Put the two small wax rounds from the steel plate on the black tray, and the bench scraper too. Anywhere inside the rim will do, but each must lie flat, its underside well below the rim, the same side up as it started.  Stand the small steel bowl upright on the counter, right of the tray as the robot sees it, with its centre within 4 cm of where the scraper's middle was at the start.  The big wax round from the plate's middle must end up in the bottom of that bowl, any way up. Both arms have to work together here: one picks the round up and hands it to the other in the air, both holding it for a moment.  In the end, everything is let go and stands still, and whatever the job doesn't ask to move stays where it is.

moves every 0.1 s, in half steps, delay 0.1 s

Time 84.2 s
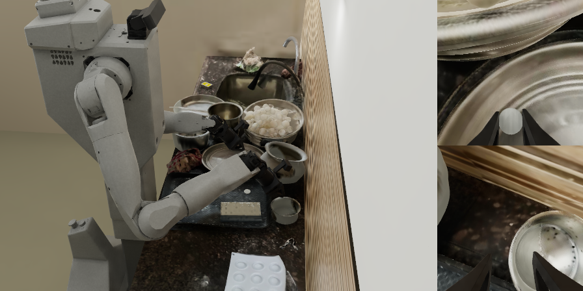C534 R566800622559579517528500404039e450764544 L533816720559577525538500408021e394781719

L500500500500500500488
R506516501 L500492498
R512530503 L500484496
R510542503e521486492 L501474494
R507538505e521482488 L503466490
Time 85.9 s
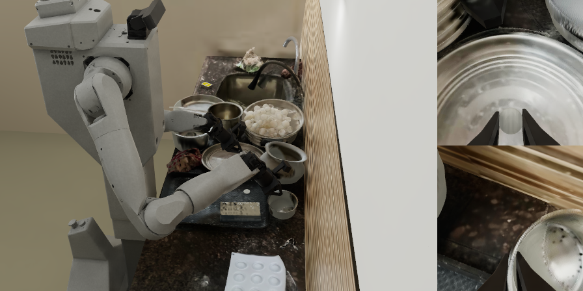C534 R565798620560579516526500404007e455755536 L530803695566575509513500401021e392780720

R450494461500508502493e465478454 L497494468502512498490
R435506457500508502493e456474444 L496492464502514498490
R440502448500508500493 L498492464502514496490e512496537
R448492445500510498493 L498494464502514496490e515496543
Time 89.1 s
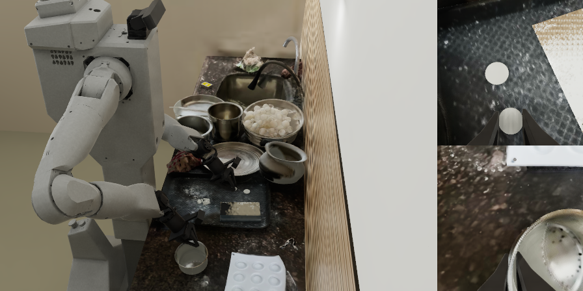C534 R488804557561579491485500401007e401698492 L523814645562575477465500406021e414781736

R498512496 L504504500
R496512496 L506504499
R496514498 L506502499e513498511
R498512500 L504502500e513498513
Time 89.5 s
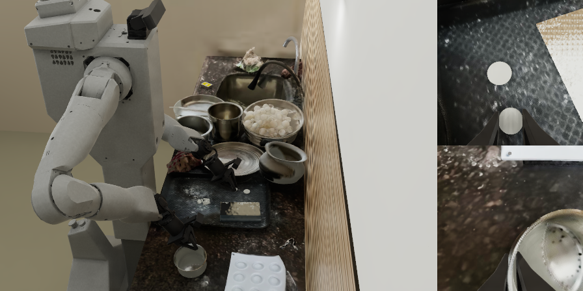C534 R487806556561578490485499401007e400698492 L523815646562575477466500406021e414781736

R498508502
R496508504 L504500504
R496508504502500502528 L504500502500500498515
R496508502502500502528 L504498500500500498515
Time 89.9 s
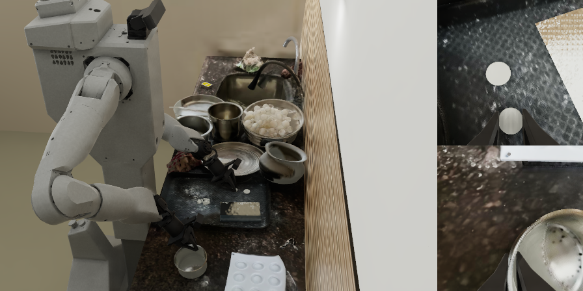C534 R487807555562578490486499401009e400699492 L523815646562575477466500406022e416781737

R496506502502502502523 L502500500502500500513
R498502504502502500505
R500502504
R500502504
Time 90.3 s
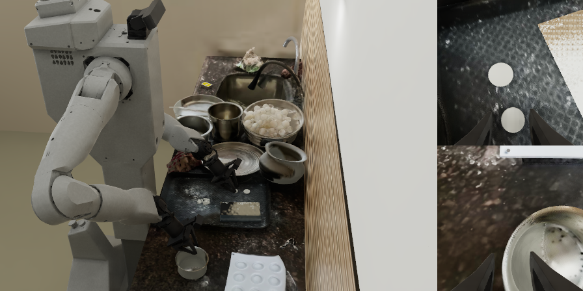C534 R487807555562578490485499401034e400699493 L524815646563575478466500406035e416781737

R498502504
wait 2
R500494502 L500480502
R500486502 L500458504
R500480500 L498440516498500500521
R502474500 L497432530498498498521
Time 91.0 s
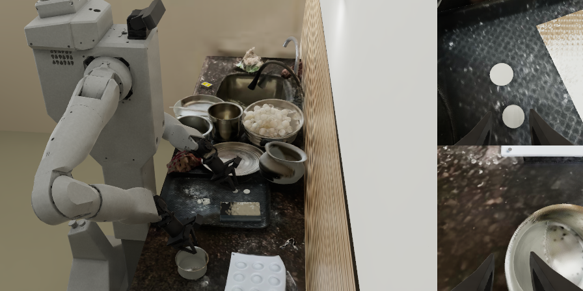C534 R486807556562578491485500401034e400698492 L524811646562575478465501406039e416781737

R502478498 L496446535498498498512
R504476498 L483474548500498502500
R506476497 L479490565500496504500
R506474499 L478498575
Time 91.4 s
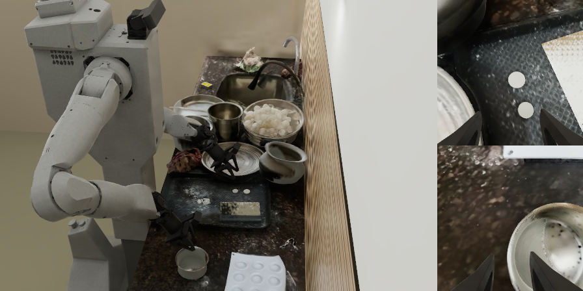C534 R485804557561579491485500401034e400695492 L523800653563574478467500406054e413779741

R506476499 L476502575502496502500e474466571
R508480501498500496500 L476500575500496502500
R508482501497500494500 L480500577502496502500
R508482501499500490500 L478500579502496502500
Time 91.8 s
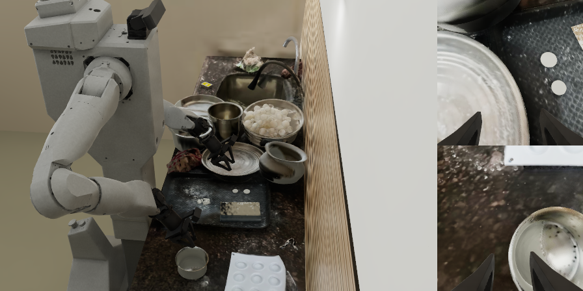C534 R485801557561578491485500401034e401693492 L520801668563576481470501405054e408773753

R506484503499500488500 L472502571500496502500
R504486502497498488500 L472504571
R500490504497498488500 L475512565500496504500e481448568
R498492504499500490500 L478514555e488452560
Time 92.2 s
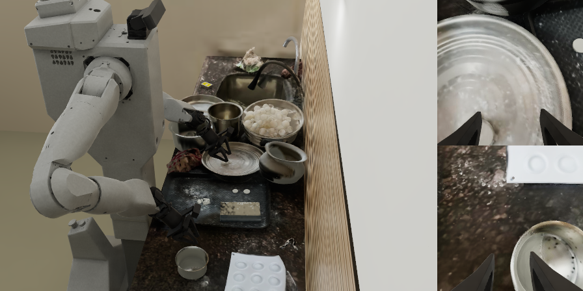C534 R488797557568572490485500401034e401692491 L516801682563576483473500404054e402765764

R498492504499500492500 L483512546502498502500
R500492504499500494500 L488506540
R500494504 L485508528500498502500
R502494502499500494500 L492512517
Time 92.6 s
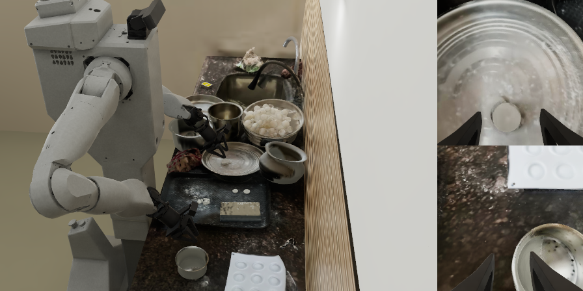C534 R487796558572569489485500401034e400692492 L513803691562577485475501403054e400758773

R502494504499500494500 L499514512
R500496504499500494500 L501514506e509490513
R500496504 L501516508e510490515
R500494504500500496500 L503514508
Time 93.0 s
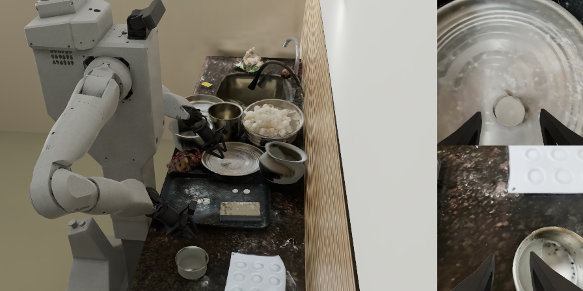C534 R488795558574566489485500401034e400693492 L512805692562577484475500403054e399756774

R500494504499500494500 L505514508
R500496504 L502508504
L500504502
hold
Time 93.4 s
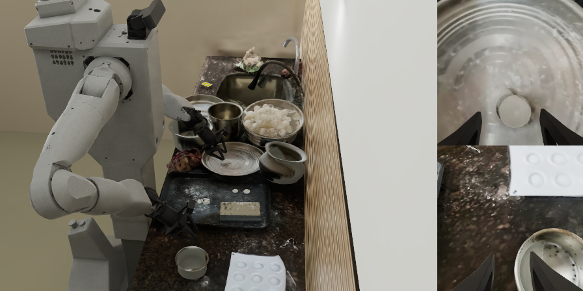C534 R488794558576564489485500401034e400693492 L513807693561577484475500403054e400755776

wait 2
L506508497
L509516493
L511518489
L509508491
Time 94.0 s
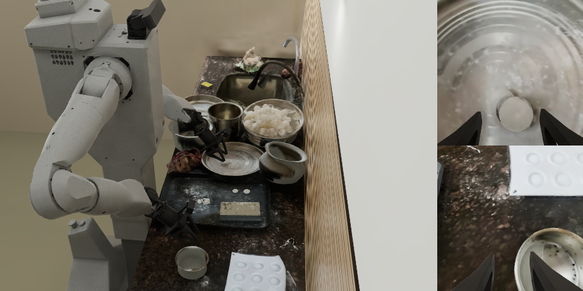C534 R488794558576564489485500401034e400693492 L513810693561577485475501403054e401756775

L505506493
L502510496
L502516496
L502516496
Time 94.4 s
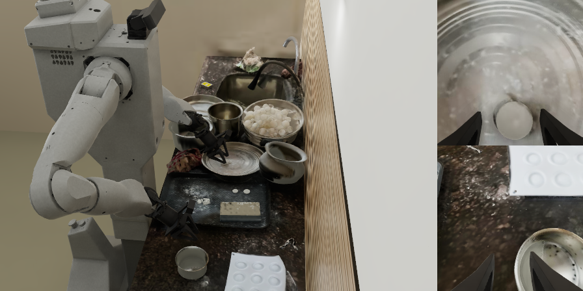C534 R488794558576564489485500401034e400693492 L514812692562577485475501403054e402757774

L502510498
hold
hold
L502500496500500500466
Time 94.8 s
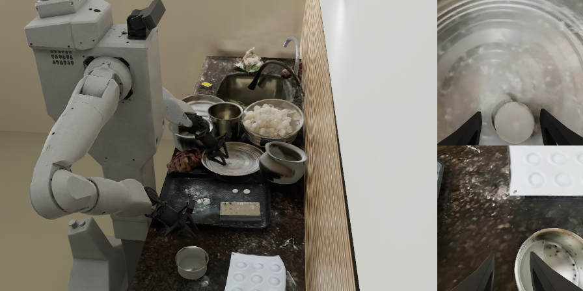C534 R488794558576564489485500401034e400693492 L514813693562577485475501403054e402758774

L502500496500500500466
L500500498500500500479
L500500500500500498487
L500500500500500500487
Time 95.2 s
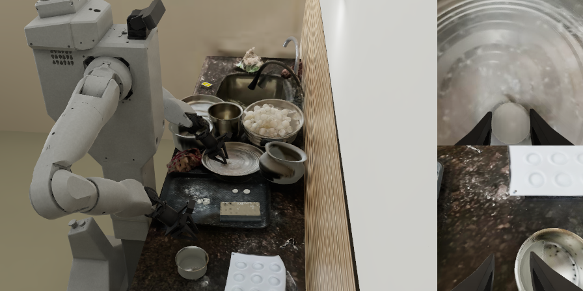C534 R488794558576564489485500401034e400693492 L515813692562577485475501403035e402758774

L498500500500500500487
hold
hold
R502494516501492494522 L497480494496502502490
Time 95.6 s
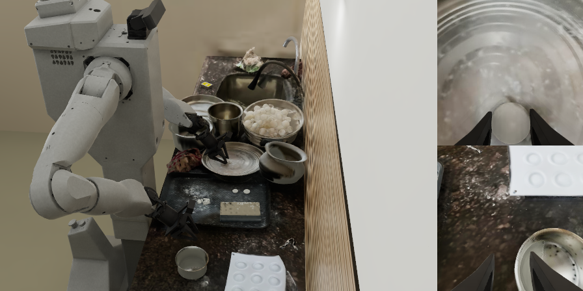C534 R488794558576564489485500401034e400693492 L515813692562577485475501403035e402758774

R505488532505484487522 L497458490492506503490
R503488544508478485513 L496438482486510503490
R499488546510476485500 L496428478486514502490
R497492530507484489500 L492448483490510503490e522474534
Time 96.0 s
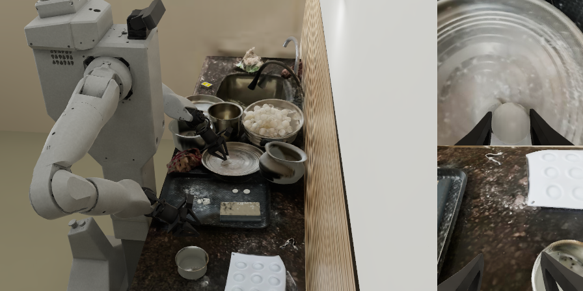C534 R489791565583556500497504400055e400693492 L515805689560576477471494404035e403756776

R499492530507484489500 L489462477483506506490e519478526
R502488540508478485500 L491464471473504511490
R503486550510474481500 L492462461465504512490
R501486548508474483500 L489464453463502512490
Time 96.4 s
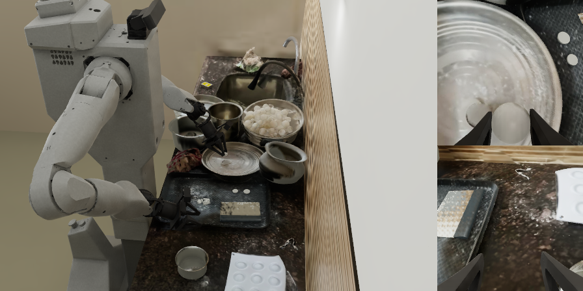C534 R490787574587547516513510401055e399694492 L513797684554575462467478408035e405752780

R501486548508474483500 L482472446464502516490
R503484548510474481500 L482474444462502516490e503508494
R503486548510474481500 L488470445461502514490e508506495
R503486550510474481500 L491470453465502512490
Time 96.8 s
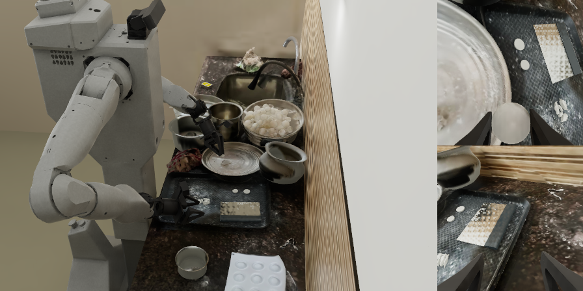C534 R491784584587533536533513407055e399697492 L509791673545567442470450419035e404755778

R505484550510476481500 L490470449465502512490
R507484548510476481500 L488470445463502514490
R509482549510474481500 L490470447463502514490
R509482547510474481500 L490470447463502514490
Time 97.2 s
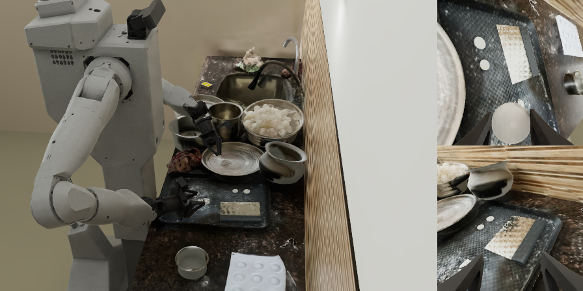C534 R490781595582519554552514416055e398704494 L506785662538555425474429435035e404757775

R511480547510474479500 L490470447463502514490e501522476
R511480547510474479500 L488472445461502514490e501522474
R511480549510476479500 L490470447461502514490
R511478549510476479500 L493472451463502514490
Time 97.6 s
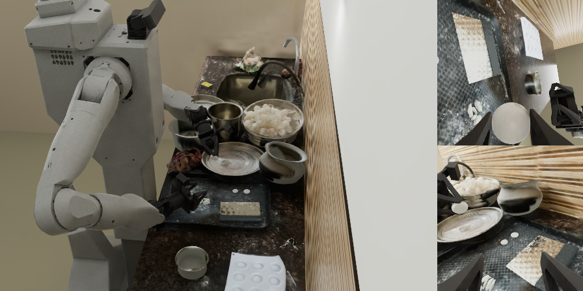C534 R491777605572504569569511428055e398712496 L503779652532537412481412456035e403762769

R512478551510474479500 L490468445463502514490
R513480547510476481500e501562526 L488470445463502514490
R513486527507486487500e496544519 L494482466477502509490
R505490524507490491500 L495486472481502508490e504512485
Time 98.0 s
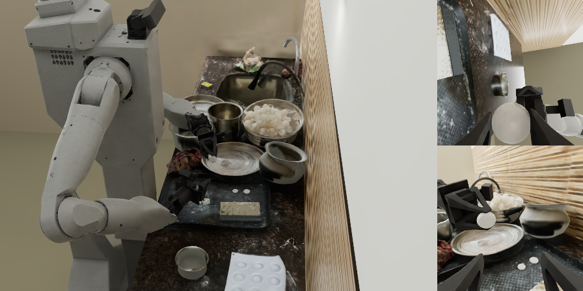C534 R494772614558490581581504442055e400722500 L501774642528517406489403479035e402767762

R489502529505484493500 L495484472481502508490e507510487
R501494528505486489500 L495484472481502508490
R508490521505490491500 L498486480487500505490
R506492515505492491500 L496486480487500505490
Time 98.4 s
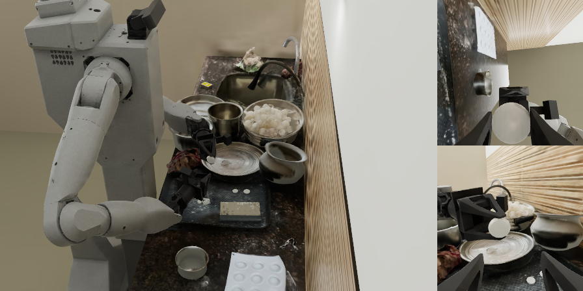C534 R492771619550484585586502450055e400728502 L500771637526507404494401491035e402769759

R505496512503494494500e498524514 L496488482488500505490
R503496512502494496500e494524515 L498492484488500505490e508504495
R503496512504494496500 L498492484488502503490e510504497
R497502512504492498500 L498492486490502503490
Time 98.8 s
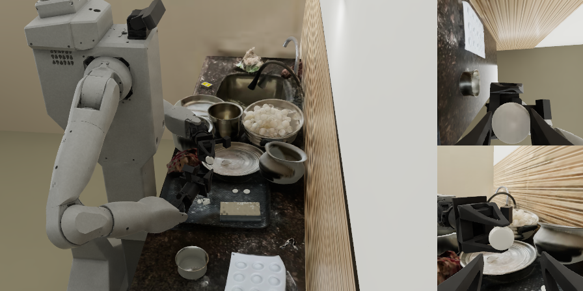C534 R494769622545480587589498454055e400732505 L499769633526500403497400500035e401770756

R499502512502494498500 L499494490492500503490
R501498506 L499492492494500503490
R504496502 L500494496
Re494506505
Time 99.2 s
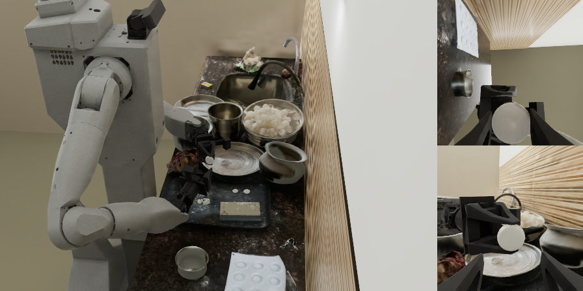C534 R493769624542478588590497457055e400735506 L499768632526496403498400504035e402771755

Re494506505
hold
R496506500
R496506500
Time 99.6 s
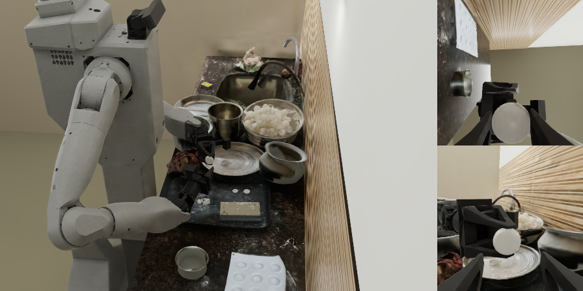C534 R494768623542478588590496457055e400735507 L499768632526496403499400504035e402771755

hold
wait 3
R505500512
R509498523
R511494531
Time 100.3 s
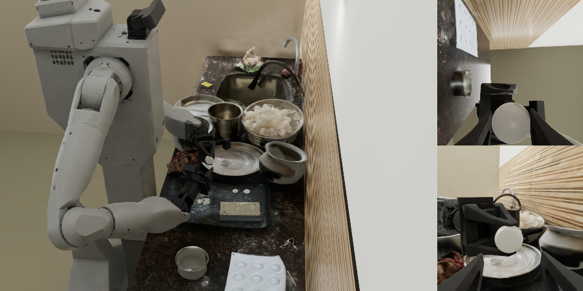C534 R494769625542479588590497457055e400736507 L499768632526496403499400504035e402771755

R511492527
R512492521
R509494513e496522515
R505494513e494520515
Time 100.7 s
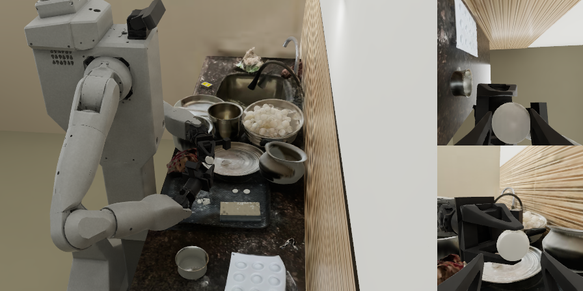C534 R495769629541479589590498457055e401741510 L499768632526496403499400504035e402771755

R507494513
R502498516
R504496516
R505496512
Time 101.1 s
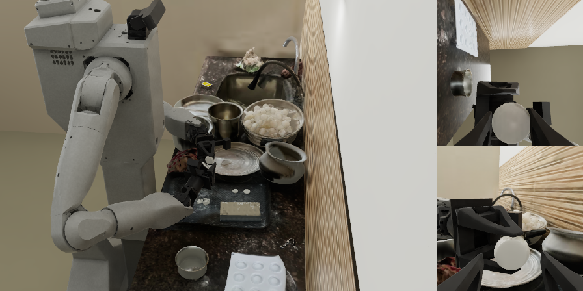C534 R497769632542479588590497457055e400744512 L499768632526496403499400504035e402771755

R503496506
R502496502
R502496500500500498466
R502498500500500498466
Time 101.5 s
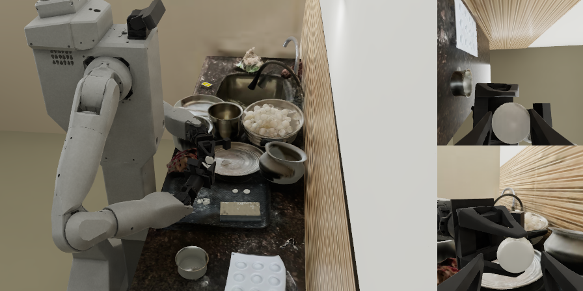C534 R496769633542479588590498457049e400745513 L499768632526496403499400504035e402771755

R502496500500500498478
R500496502500498498488
R498496502500498498488
R498496500500498498488
R500496500
R500498500 L500502500500500500526
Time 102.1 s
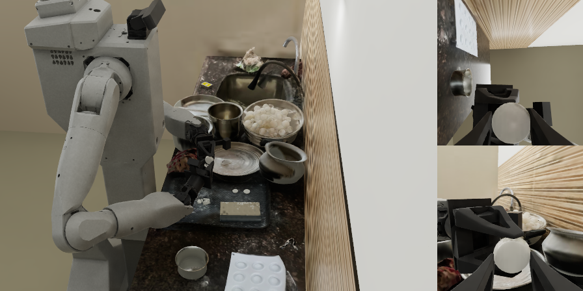C534 R497769633543479588590498456033e400745513 L499768632525496403499400504035e402771755

L500502500500500500526
L500500500500500500520
L500502500
R494500483 L496496515
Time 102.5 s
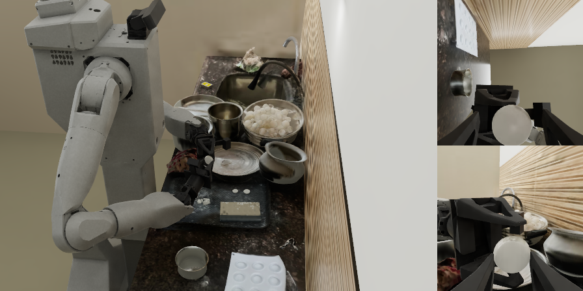C534 R497769633542479588590498457033e400744513 L499768632525496403499400504059e402771755

R486506463 L493490531
R480516442497506506490 L489488543e493468549
R478522430492512515490 L483490548e490462557
R482524428486518524490 L481492548
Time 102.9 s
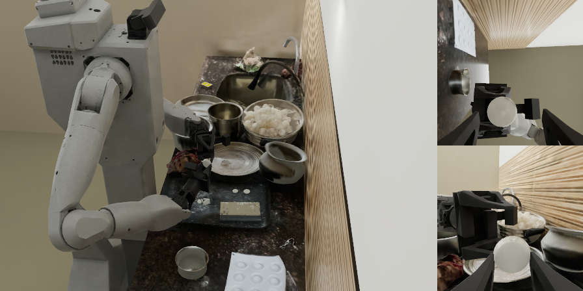C534 R495770626544480588589499455033e399738509 L498766637525495403499400505059e401768759

R484520429485518528490e473412457 L485492548
R487520431485520530490e481410458 L481492544
R487522431485524532490 L482492542
R479526434484520534490 L487496526
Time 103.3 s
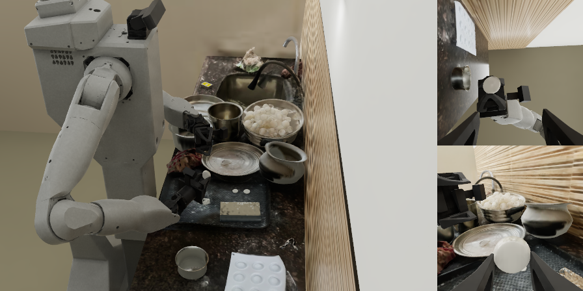C534 R494773612559496581581509442033e395723501 L496763646526495404499400504059e399762768

R483522433483520532490 L491502509
R488518431483522530490 L496502500
R489516433483520530490 Le507494511
R487518435483520530490 Le509494511
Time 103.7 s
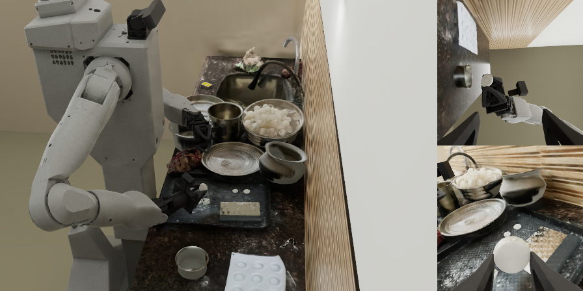C534 R491778600569518570567519428033e397704494 L495763649526496403499400504059e398759771

R489518435483520528490
R487518435483520530490
R487518435483520530490
R487518435483520530490
